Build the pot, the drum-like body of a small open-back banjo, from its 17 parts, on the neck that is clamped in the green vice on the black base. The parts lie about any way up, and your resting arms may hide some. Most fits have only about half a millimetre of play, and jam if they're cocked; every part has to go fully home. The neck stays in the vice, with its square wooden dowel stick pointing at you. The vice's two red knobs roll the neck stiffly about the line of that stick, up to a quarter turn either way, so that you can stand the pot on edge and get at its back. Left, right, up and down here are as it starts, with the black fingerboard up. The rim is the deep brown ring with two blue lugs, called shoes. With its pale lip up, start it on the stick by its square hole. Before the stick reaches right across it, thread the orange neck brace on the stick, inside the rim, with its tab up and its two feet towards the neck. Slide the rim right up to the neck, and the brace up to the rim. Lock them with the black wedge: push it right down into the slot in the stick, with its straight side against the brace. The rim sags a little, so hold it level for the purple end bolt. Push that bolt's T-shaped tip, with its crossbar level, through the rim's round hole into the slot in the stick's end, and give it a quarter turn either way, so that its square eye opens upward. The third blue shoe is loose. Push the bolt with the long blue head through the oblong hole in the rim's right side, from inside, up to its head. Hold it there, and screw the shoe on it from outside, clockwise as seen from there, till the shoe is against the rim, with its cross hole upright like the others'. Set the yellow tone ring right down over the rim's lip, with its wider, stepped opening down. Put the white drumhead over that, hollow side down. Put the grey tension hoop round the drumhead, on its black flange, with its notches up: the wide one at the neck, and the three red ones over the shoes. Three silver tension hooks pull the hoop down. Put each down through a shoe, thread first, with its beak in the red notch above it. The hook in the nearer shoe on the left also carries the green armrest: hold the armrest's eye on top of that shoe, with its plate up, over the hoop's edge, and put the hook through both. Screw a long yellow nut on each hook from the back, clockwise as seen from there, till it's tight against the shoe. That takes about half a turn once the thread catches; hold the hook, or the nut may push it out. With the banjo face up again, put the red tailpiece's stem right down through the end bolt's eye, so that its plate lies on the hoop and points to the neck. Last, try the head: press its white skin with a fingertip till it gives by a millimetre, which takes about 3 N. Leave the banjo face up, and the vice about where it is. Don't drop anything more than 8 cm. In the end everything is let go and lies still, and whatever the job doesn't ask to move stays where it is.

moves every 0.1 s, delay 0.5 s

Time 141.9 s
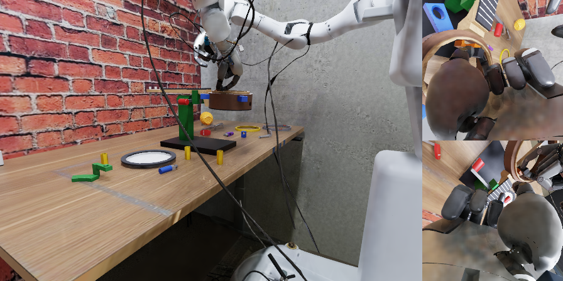C512 R498474502541586468587453485023e595442531 L508501479447573543559495580010e512447355

L499507499
L499507499500499501493
L499506500
L499506499
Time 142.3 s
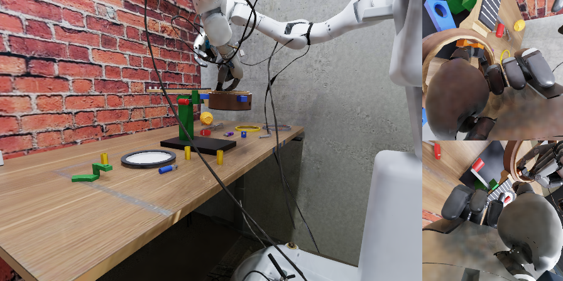C512 R498474502541586468587453485023e595442531 L508503479446572544559495580010e512448354

L500500500
hold
hold
hold
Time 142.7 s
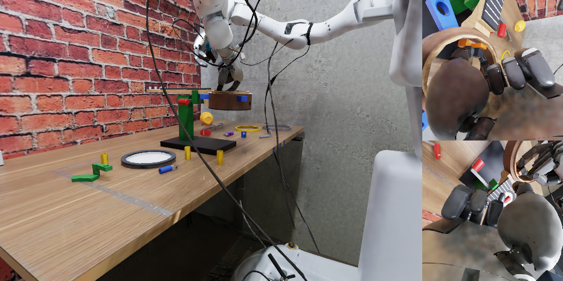C512 R498474502541586468587453485023e595442531 L508505479445571544559495581010e513449353

hold
L499501500500500500518
L499501500500500500518
L500501500500500500513
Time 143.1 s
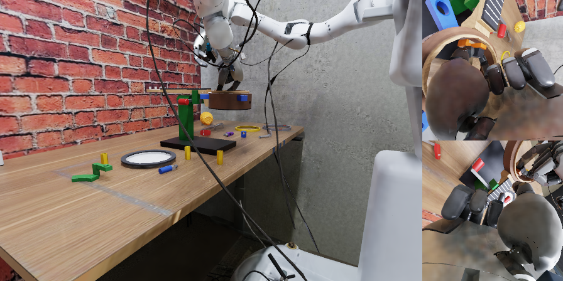C512 R498474502541586468587453485023e595442531 L508505479445571544558495581010e513449353

L503499500
L503499500
L503499501
L503499501
L503499501
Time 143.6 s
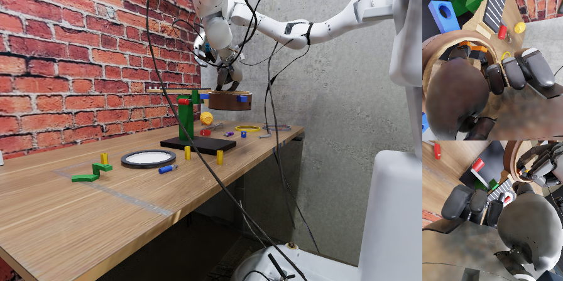C512 R498474502541586468587453485023e595442531 L507505479444571544558495581022e513449353

L503499501
L503499501
L502500500
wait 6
R501512510502503504509 L505490498
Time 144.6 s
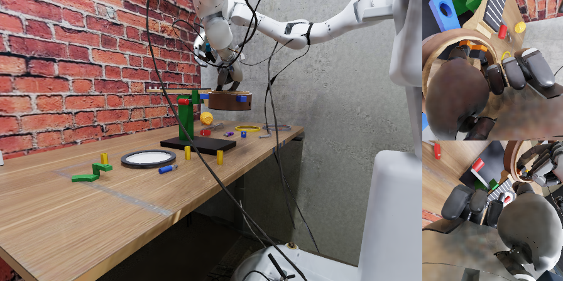C512 R498474502541586468587453485024e596442531 L507505479445571544558495581023e513449353

R502523519504506507509 L510480494
R505529522504507507505 L509475494
R507530521505506506500e532505515 L505473496503501505500
R508530522507506505500e531501515 L505472496504502508500
R510529523509506503500 L506473497504502509500
R510528520509506502500 L504476500505501510512
R511531519509506501500 L502479501507501512512
R512530518509506501500 L501483501507501512507
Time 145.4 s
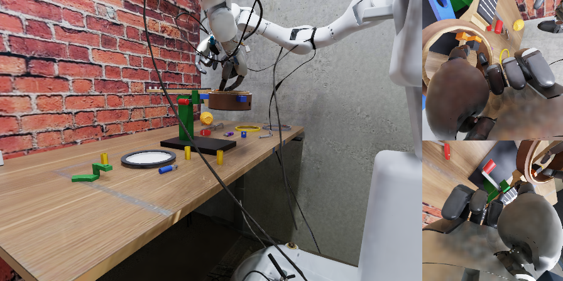C512 R498481509530591470589462476031e604447535 L511499477445571544558495581023e513447351

R512531516509506500500 L502486501506501511500
R512532516509506500500 L502486502506501511500
R512531514508505500500 L501487502506500510500
R513533513509505500500 L501487501507500510500
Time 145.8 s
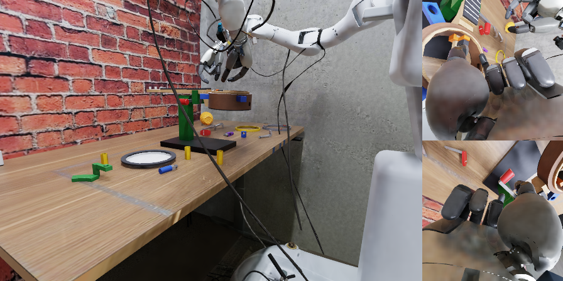C512 R501492518522595479588471463031e614448539 L513490476437560549561498580031e514443346

R512535513509505500500 L501486501508500511500
R512534510508505500500 L501488501507499510500e508507491
R513535510508505500500 L502488501507499510500e507509492
R513535510508505500500 L501486501508499510500
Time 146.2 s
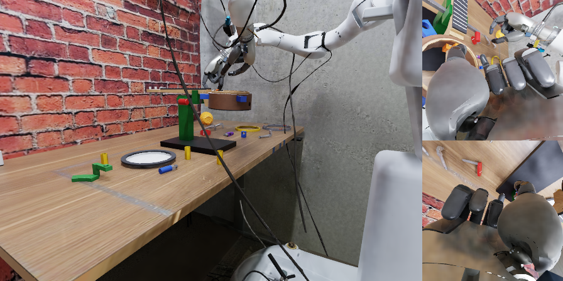C512 R504503526519598490585478452031e620452540 L513484477429544555562501579034e517443342

R513536509508504500500 L502486500508499509500
R513536508507503501500 L502487499508498509500
R512534506506503501500 L502487499508497508500
R512531506505503500500 L502490499507498506500
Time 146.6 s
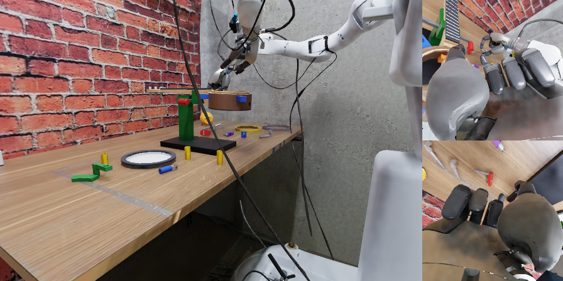C512 R508514532518598501581486443031e624456539 L513478477423527558561502579034e520443337

R508524503503502500500 L502493499505499504500
R506520502 L501494498504498503500e506508496
R504517502 L501492498505498503500e506510496
R504514502501500499500 L501492498505498503500
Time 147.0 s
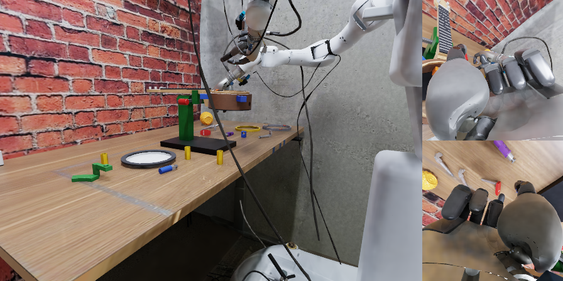C512 R512527537516598512578495437031e627461538 L513472478419509558559501581034e523445334

R503512501 L500494499504499503500
R502510500 L500495499503499502500
R502509501 L500496499503499502500
R502509501 L500495499503499502500
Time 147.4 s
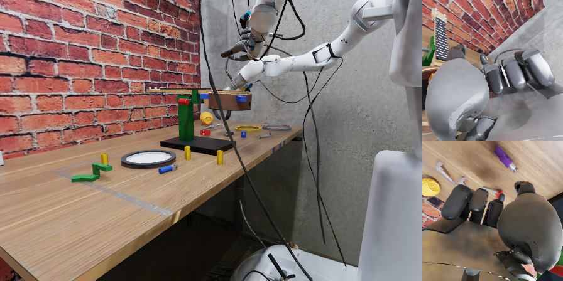C512 R514535539515598515576498435031e629464537 L513468477418499557557499582034e525447332

R502510501501500500500 L500496498503499502500
R502508500 L500498499e504509498
R502505499 Le503509500
hold
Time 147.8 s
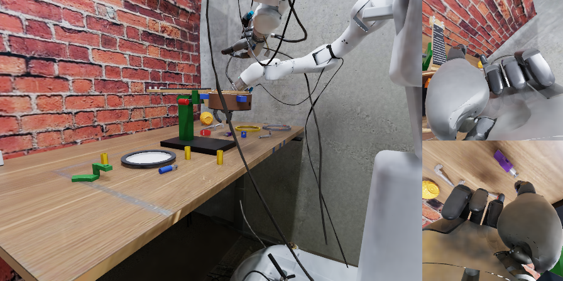C512 R515539540516597516576498435031e629466536 L514466477417493555555496583034e526448331

L498499500
hold
hold
hold
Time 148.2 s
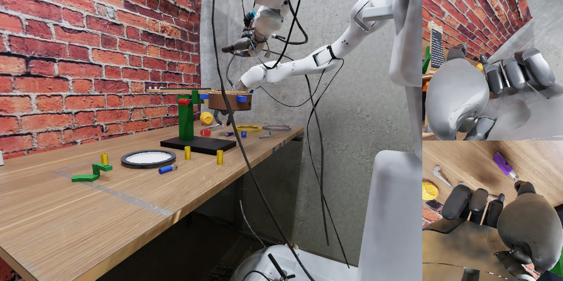C512 R516541540516597517576499435031e630467536 L514464477417489554555495583034e527450330

R501512501
R502522502
R504523500
R504519499
R502515500
R502514500
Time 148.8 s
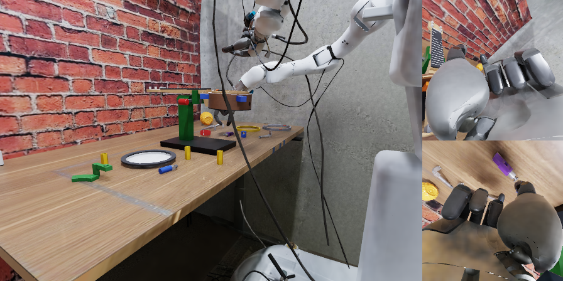C512 R516542541515597517576500435031e630467535 L514464477417489554555495584034e527451330

R502513499
R502510499
R502509499
R501509500
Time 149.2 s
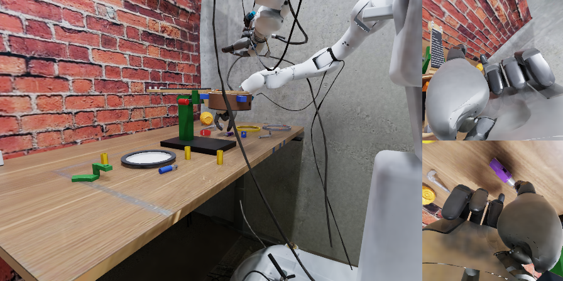C512 R517549541516597517576499435031e630470534 L514464477417489554555495584034e527451330

R501509499
R501508499
R501504499
R500502499
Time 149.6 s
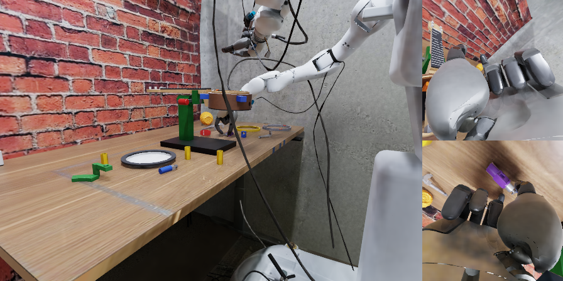C512 R517554542516597517576499435031e630471533 L514464477416489554555495584034e527451330

R500502498
R500502499
R501502499
R501502498
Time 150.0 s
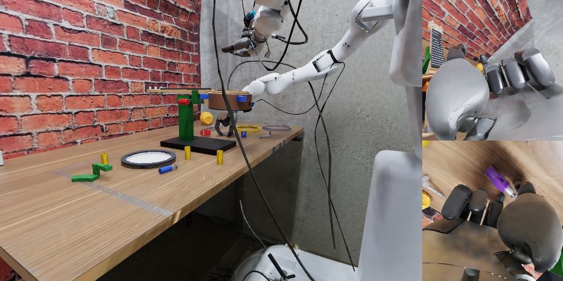C512 R517556542516597517576499435031e630472533 L514464477416489554555495584034e527451330

R500502498
R500502499
R501502499
R501501498
R501500498
R501501498
R500501498
hold
hold
R501501499499500500467
R501501499499500500467
R500500500500499500492
R500500500500500500493
R500500500500500500493
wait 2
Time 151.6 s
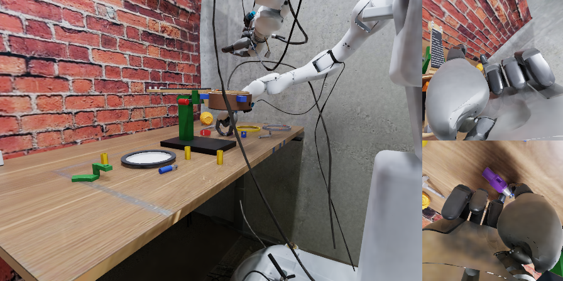C512 R518556542516597517576499435011e630472533 L514464477416489554555495584034e527451330

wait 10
R500485500
R500469501
R496454499497501501493
R493446497494502502493
R490447491488503503493
R489449488484503504493
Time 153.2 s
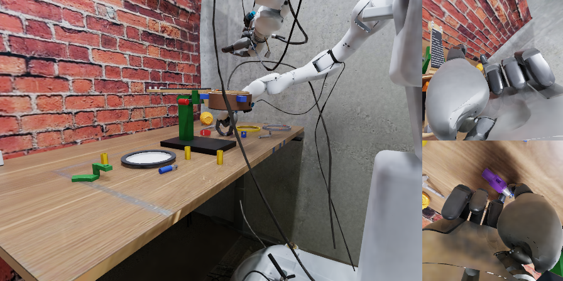C512 R518556541516597516576498435011e630471533 L514464477416489554555495584034e527451330

R489453487483503504493
R489455487483503504493
R490458485482502504493
R490459486482502504493
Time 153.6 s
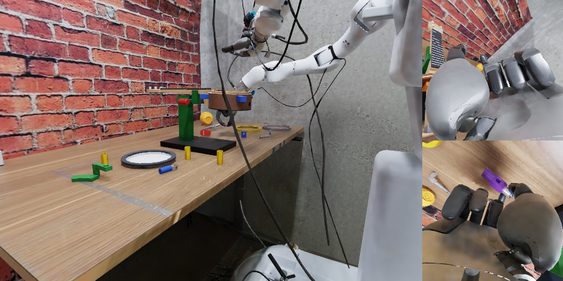C512 R518541539517598508575493434011e632466536 L514464477416489554555495584034e527451330

R491461488483502504493
R491463487483502504493
R491464484482502504493
R491464483482502504493
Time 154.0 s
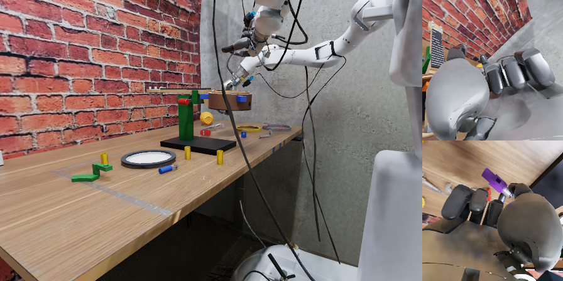C512 R515524532513597482573478435011e633461539 L514464477416489554555495584034e527451330

R491465483482501504493
R491466483481501505493
R491467482481501505493
R491469482482501504493
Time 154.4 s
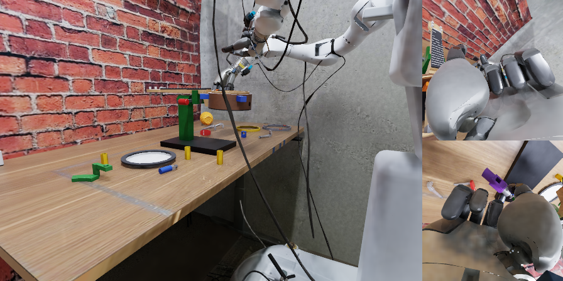C512 R511510525508590457573466441011e633459539 L514464477416489554555495584034e527451330

R491469482482500504493
R491469481481500504493
R491469481481500504493
R491469481482500503493
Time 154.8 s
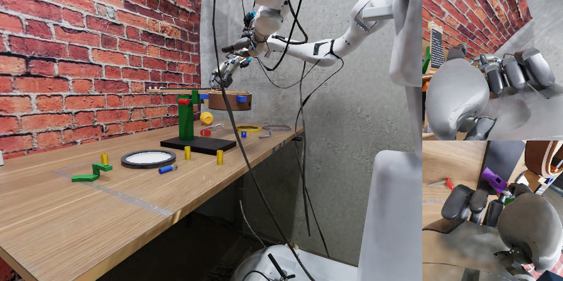C512 R508496517503576435575455451011e632460539 L514464477416489554555495584034e527451330

R491470482482500503493
R491470481481500503493
R491471482481500503493
R492471482481499503493
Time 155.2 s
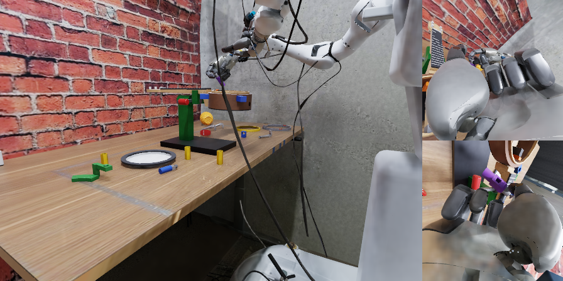C512 R505483508499556417577448464011e629463537 L514464477416489554555495584034e527451330

R492471482481499502493
R492471482481499502493
R492471482481498502493
R492471482481498501493
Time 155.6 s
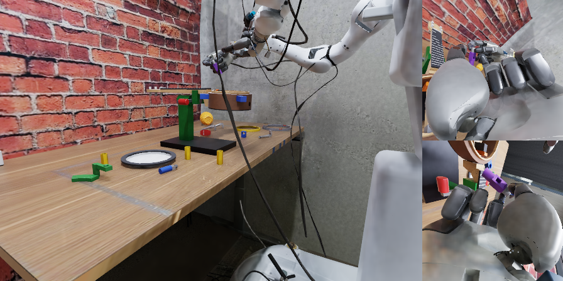C512 R501471500498532405580443479011e625467534 L514464477416489554555495584034e527451330

R495483489489499500493
R498494497496500500493
hold
hold
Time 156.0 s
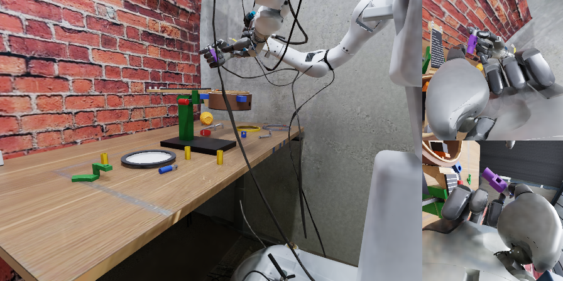C512 R498459492500506400582443497011e621472531 L514464477416489554555495584034e527451330

hold
hold
L493501506498496503500
L485502512497493507500
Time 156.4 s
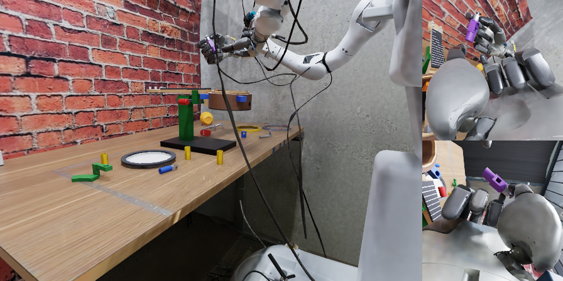C512 R497453488501492400582443505011e618475528 L514464477416489554555495584034e527451331

L485499514498494507500
L487500512498496505500
L489500509498497504500
L493501505
L494500504
L494500504
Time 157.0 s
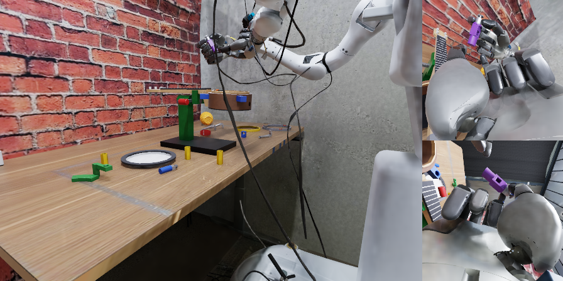C512 R497453488501492400582443505011e618475528 L510465479414485549550500587034e524456336

L493499504
L494499503
L493499503
L493499504
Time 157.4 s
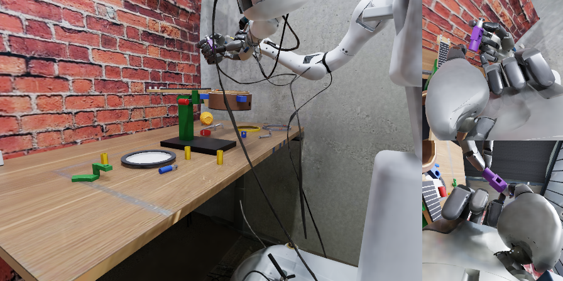C512 R497453488501492400582443505011e618475528 L506464482413483546546504589034e522460342

L496499503
hold
hold
hold
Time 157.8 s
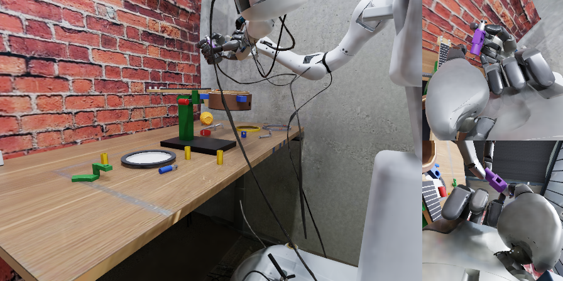C512 R497453488501492400582443505011e618475528 L503464484413483546546504589034e521460343

hold
hold
L500500500500500500464
L500500500500500500464
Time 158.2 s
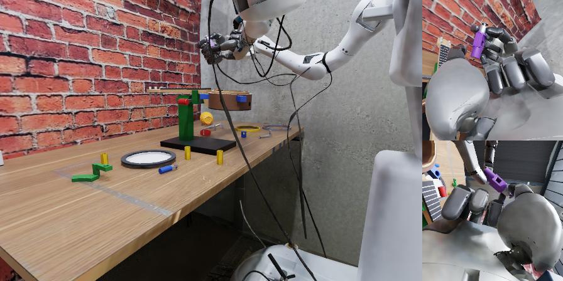C512 R497453488501492400582443505011e618475528 L502464485413483546546504589034e521460344

L500500500500500500488
L500500500500500500488
L500500500500500500488
hold
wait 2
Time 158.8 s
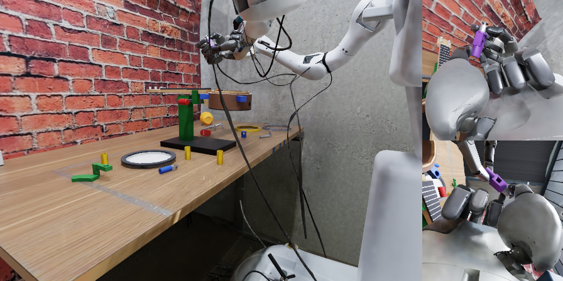C512 R497453488501492400582443505010e618475528 L502464485413483546546504589015e521460344

hold
R500500500500500500527
R500500500500500500527
R500500500500500500518
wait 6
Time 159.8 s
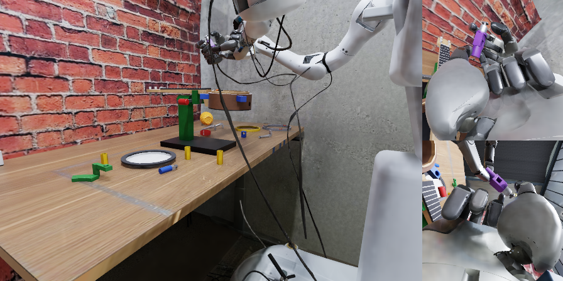C512 R497453488501492400582443505031e618475528 L502464485413483546546504589015e521460344

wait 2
R500501509
R500501517
R500501521
R500501513
R500501510
R500501509
R499500510
R500500508
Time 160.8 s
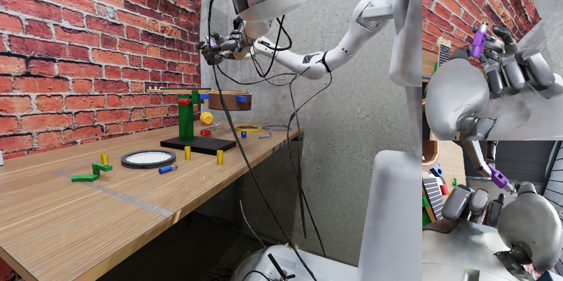C512 R497454492501492400582443506031e618474528 L502464485413483546546504589015e521460344

R500500508
R500501508
R500501508
R500501505
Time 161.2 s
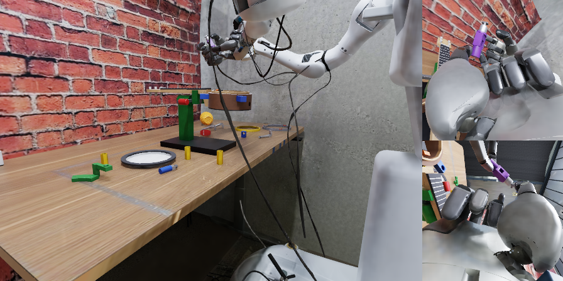C512 R497454497501492400582443505031e618473529 L502464485413483546546504589015e521460344

R500500503
hold
hold
hold
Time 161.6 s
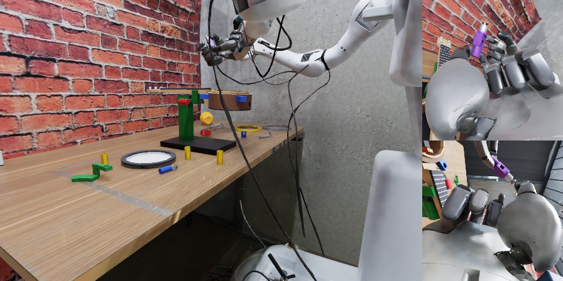C512 R497454500501492400582443505031e617472530 L502464485413483546546504589015e521460344

hold
L512509497497498495490
L523518494494497490490
L524512497495498491490
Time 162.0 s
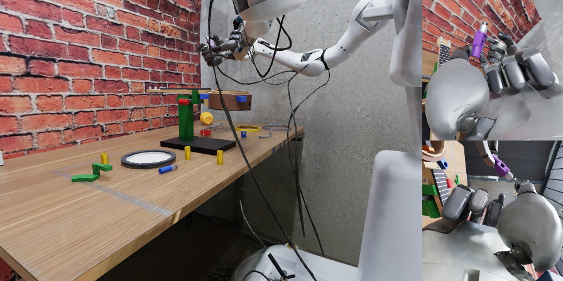C512 R497454501501492400582443505031e617471530 L502464485413483546546504589015e521460344

L521509495494498493490
L524513492491498493490
L524512493492499494490
L523511493491500495490
L524514490488500495490
L521511493490500497490
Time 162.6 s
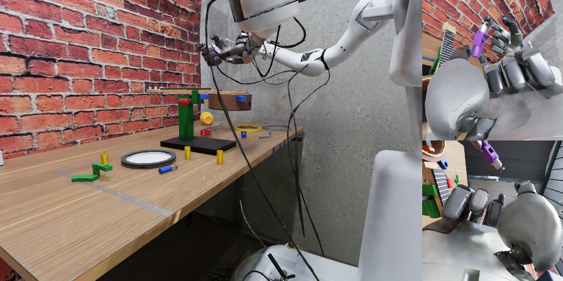C512 R497454501501492400582443505031e617471530 L509471483410497543543506590015e519463349

R505506493507498501500 L521511492490501498490
R511512487513496503500 L524516489486501497490
R510509487511497503500 L519512492489501498490
R511510485512497503500 L518511492489502500490e488476520
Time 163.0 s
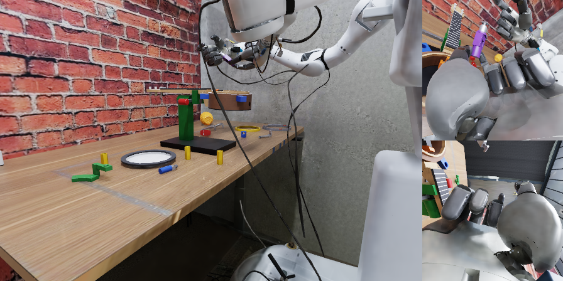C512 R497454501501492400582443505031e617471530 L520477479410512541543514589015e517464358

R513515483515496503500 L523516486485502499490e487468524
R510511487511496502500 L517511490489502500490
R511511486511496502500 L515510491489502501490
R513515483515495504500 L520515486484502500490e493469529
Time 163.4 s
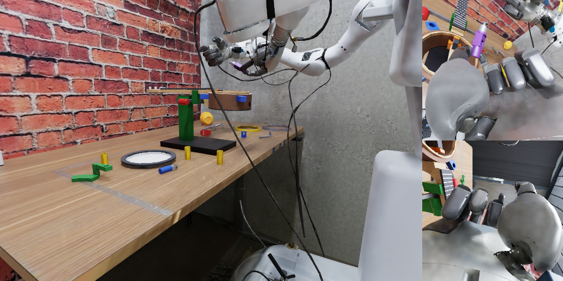C512 R499457498504503400583445502031e619470531 L529483475411524539545527585015e513462369

R516515479518493505500 L526517483481503500490e494461536
R517518478517493504500 L520515482482502503490
R518517478517493505500 L519517482482500503490
R518516478517492506500 L519519481482498502490e505455540
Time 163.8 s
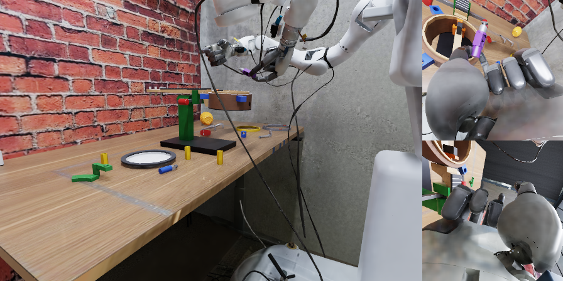C512 R503462493508522403585448495031e622469533 L537489469412532536547541578015e509451380

R518517478517492506500 L514518482482495503490
R518518478516492506500 L511518482483493503490
R518518478516492506500 L508519484484491503490e516474535
R518518478516491506500 L505520485486489504490e517477532
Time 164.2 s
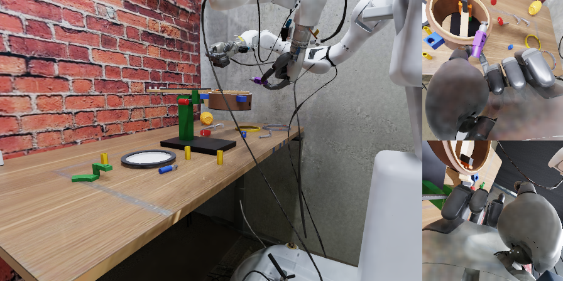C512 R509468487513543411589455492031e625468534 L547495463413540530549557565015e508441392

R519518477515491506500 L499519488487488506490
R519518477515491507500 L497520488487487506490
R520518477515490508500 L487516498491490505490e514486519
R521519476515489507500 L477510508495494505490e510480511
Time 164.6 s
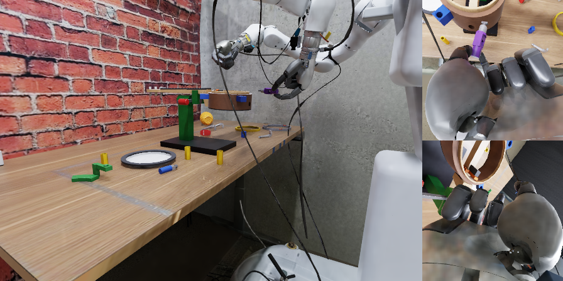C512 R516476479517567428594467492031e630466536 L555503455411545510543574551015e513428408

R521519476513490507500 L480502508498497504490
R519517478511491506500 L492501502
R515514483508493505500 Le507479504
R512511486506495504500 Le510472506
